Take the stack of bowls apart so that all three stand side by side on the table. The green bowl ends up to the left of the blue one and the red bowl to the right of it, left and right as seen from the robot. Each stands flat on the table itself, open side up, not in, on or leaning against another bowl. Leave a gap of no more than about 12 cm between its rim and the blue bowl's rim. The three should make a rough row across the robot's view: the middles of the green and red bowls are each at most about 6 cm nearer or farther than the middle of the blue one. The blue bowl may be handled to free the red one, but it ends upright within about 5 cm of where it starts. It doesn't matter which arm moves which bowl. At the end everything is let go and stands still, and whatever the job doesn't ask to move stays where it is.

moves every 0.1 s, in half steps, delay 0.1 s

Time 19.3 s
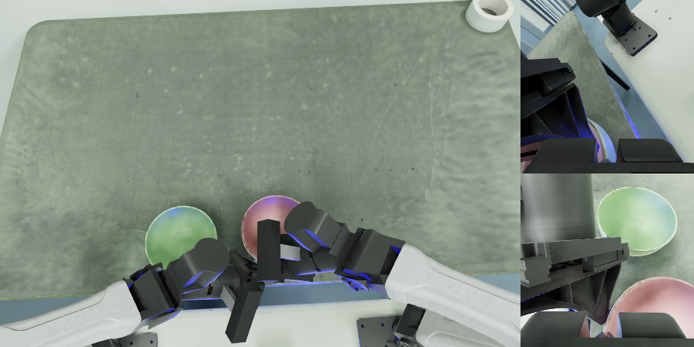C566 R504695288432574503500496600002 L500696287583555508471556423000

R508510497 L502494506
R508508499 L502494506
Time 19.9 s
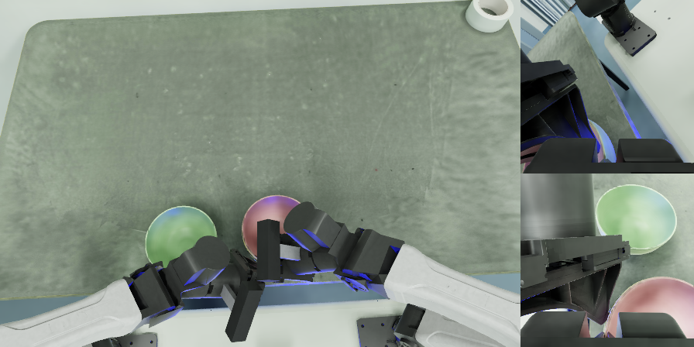C566 R504696289433574504501496600002 L501696288583555507470556423000

R506504496 L502496504
R504504494 L502496504
R504504494 L502496502
R504504494 L502498502
R506504496 L502498502
R504504496 L502498502
R504502496 L502498502
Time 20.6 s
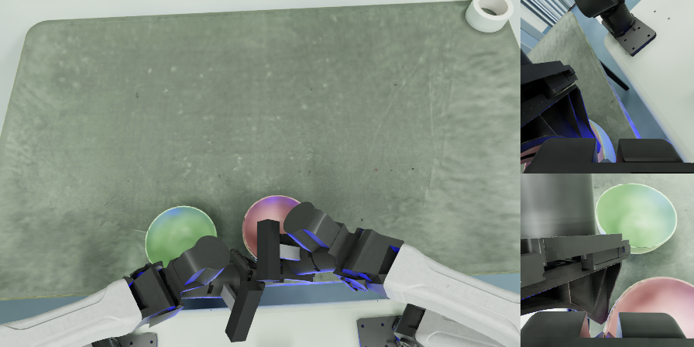C566 R504696289434575503501496600002 L501696287583555507470556423000

R502502496 L502498504
R502502496 L502498504
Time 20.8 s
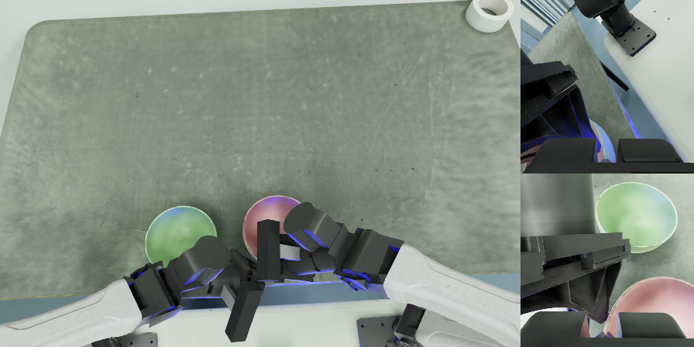C566 R504696289434575504501496600002 L501696288583555507470556423000

R502502496 L502498504
L500498502
L500496502
L500498502
hold
L500498502
R502498498 L502498504
R502496498 L502500506
R502490498 L502500506
R500484496 L502502504
R500474498 L500502504
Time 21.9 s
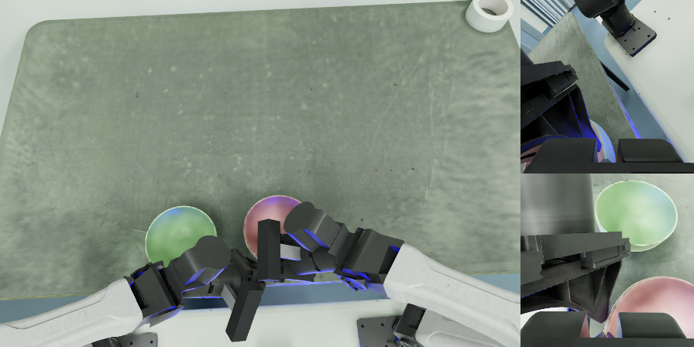C566 R505696289434575503501497600002 L501696288583555507470556423000

R498466498 L500502504
R496456498 L498504504
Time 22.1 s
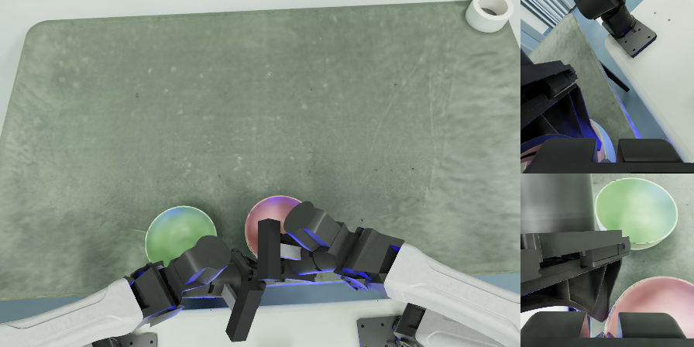C566 R506696289436576503502497600002 L502695288584554507470557423000

R492448499502498506497 L496506504
R488446499501496508497 L494510504
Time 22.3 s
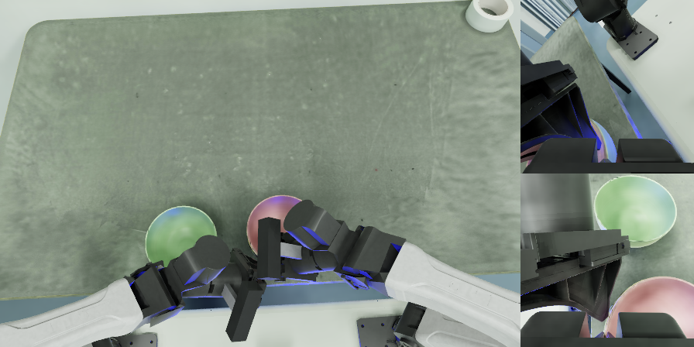C566 R507695288437578503503498600002 L502695288585552507471558424000

R484444499501496510497 L492512503500496506500
R480448499503496512497 L490514501498496506500
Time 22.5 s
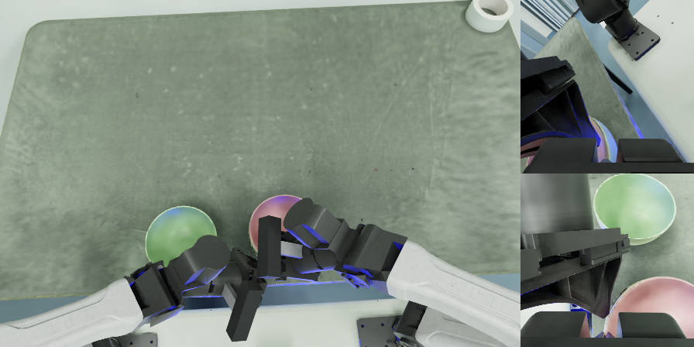C566 R508694288439579503503499600002 L502695288585552508471558424000

R478452500505494514497 L492514499498498506500
R474456502505494516497 L492514497
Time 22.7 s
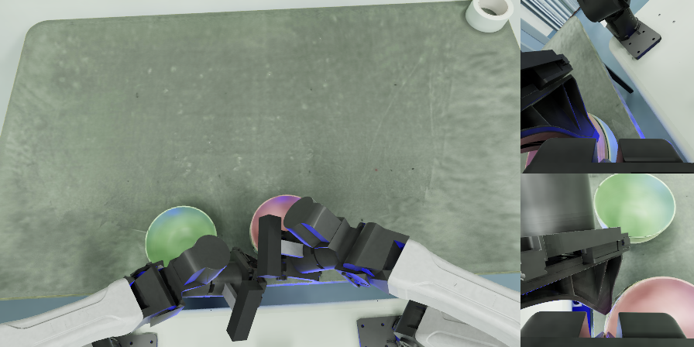C566 R508693288440580503503499600002 L502695288585552508471558424000

R474456502505494516497 L492514497
R472456502507494517497 L492510497
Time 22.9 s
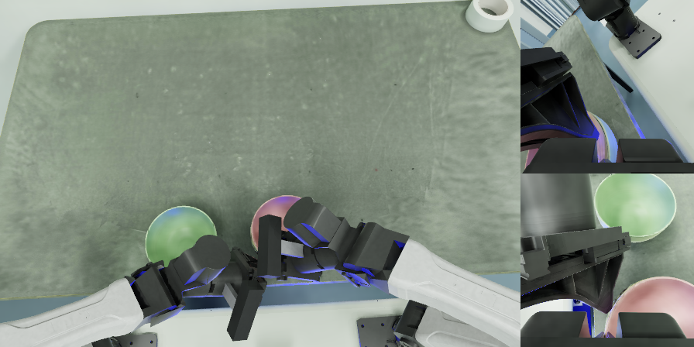C566 R509693288440580502503500600002 L502695289584553509471558424000

R469454506507494519497 L494506496
R469458508509494519497 L496504494
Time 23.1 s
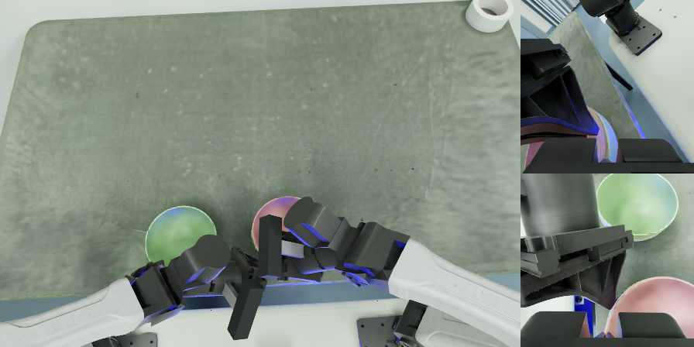C566 R509692287440580502503500600002 L501696289584554510472558423000

R471466506507494517497 L499504490
R475476506507496515497 L501502488
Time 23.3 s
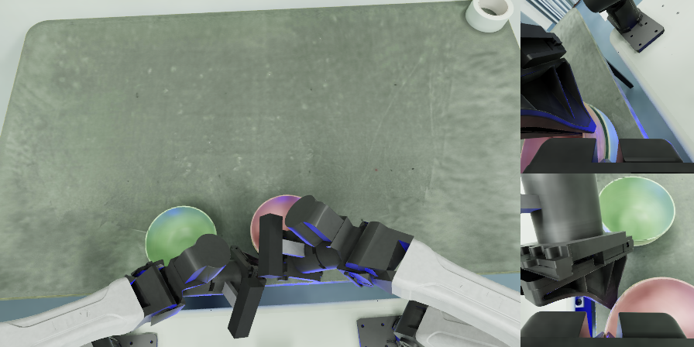C566 R507690287437578502502500600002 L501696290583555511472558423000

R479486509505498510497 L503500486496506498500
R487494509506500506497 L505500486496506498500
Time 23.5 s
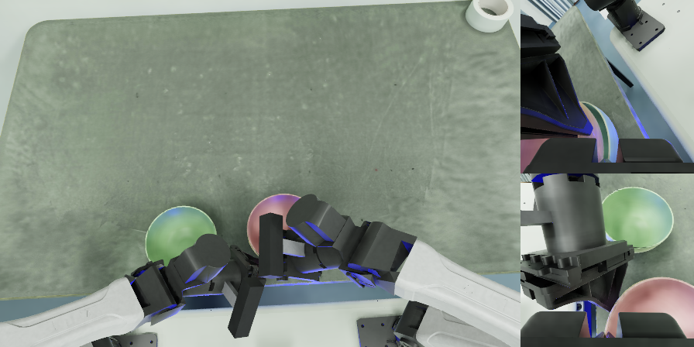C566 R506688287435576501501499600002 L500696290583555511472557423000

R493498510 L505500488498506498500
R495500508 L505500488
